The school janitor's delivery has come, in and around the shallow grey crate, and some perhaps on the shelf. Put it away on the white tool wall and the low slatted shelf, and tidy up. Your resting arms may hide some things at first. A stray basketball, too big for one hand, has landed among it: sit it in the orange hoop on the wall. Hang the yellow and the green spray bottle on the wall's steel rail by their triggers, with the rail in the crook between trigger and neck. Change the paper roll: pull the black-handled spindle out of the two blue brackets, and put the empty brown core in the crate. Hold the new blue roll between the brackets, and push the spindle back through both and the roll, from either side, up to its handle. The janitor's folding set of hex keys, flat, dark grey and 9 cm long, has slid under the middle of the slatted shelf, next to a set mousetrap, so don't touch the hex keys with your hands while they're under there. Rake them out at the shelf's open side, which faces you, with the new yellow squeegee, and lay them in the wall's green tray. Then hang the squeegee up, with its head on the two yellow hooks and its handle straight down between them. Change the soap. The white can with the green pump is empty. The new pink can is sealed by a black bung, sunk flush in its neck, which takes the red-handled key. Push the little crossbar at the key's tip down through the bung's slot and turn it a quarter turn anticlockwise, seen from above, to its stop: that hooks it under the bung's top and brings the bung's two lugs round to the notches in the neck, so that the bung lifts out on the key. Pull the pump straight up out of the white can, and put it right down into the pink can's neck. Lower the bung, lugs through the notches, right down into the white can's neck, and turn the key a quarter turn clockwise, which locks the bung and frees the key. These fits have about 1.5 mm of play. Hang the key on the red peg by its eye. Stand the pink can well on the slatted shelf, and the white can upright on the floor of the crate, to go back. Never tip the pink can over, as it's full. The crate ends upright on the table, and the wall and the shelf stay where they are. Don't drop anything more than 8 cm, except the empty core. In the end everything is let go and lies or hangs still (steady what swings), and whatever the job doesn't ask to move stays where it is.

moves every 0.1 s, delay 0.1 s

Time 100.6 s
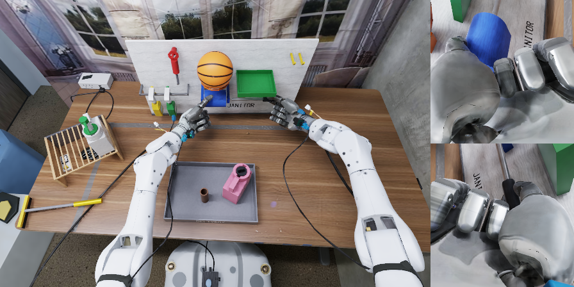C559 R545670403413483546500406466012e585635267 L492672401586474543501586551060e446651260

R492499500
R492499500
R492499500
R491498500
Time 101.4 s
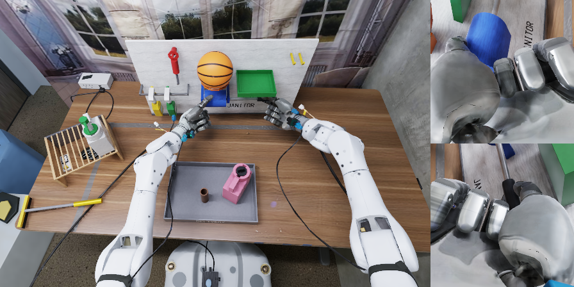C559 R540670403413483546500406466012e583636267 L493672401586474543501586551060e446651260

R490500500
R491499499
R491499499
R491500500
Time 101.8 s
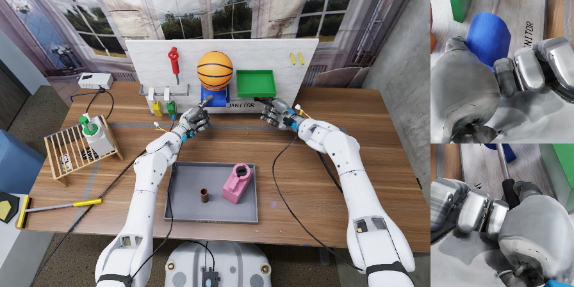C559 R537670403413483546500406466012e582637267 L493672401586474543501586551060e446651260

R490500500
R491500499
R491499499
R491500499
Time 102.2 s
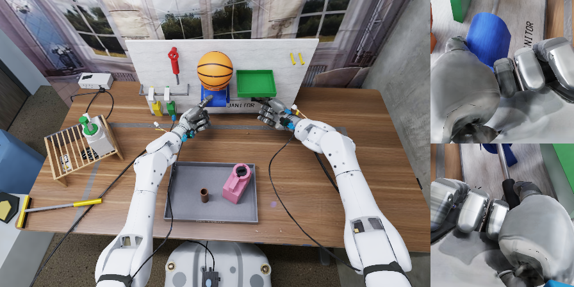C559 R534670403413483546500406466012e580638267 L493672401586474543501586551060e446651260

R491500500
R491500500
R491499500
R490499499
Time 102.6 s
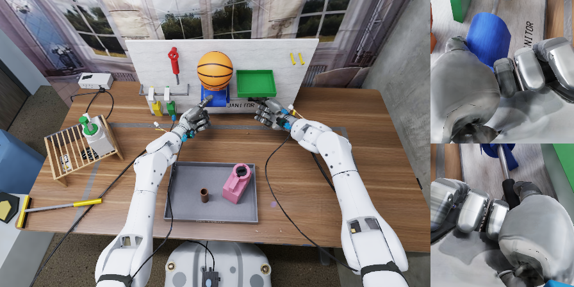C559 R531670403413483546500406466012e579639267 L493672401586474543501586551060e446651260

R490500499
R491500499
R491499500
R491499500
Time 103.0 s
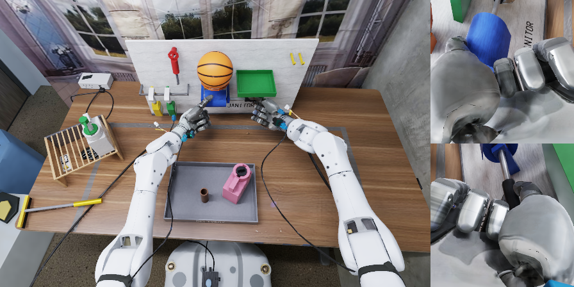C559 R528670403413483546500406466012e578639267 L493672401586474543501586551060e446651260

R490500499
R491500499
R490500499
R491499500
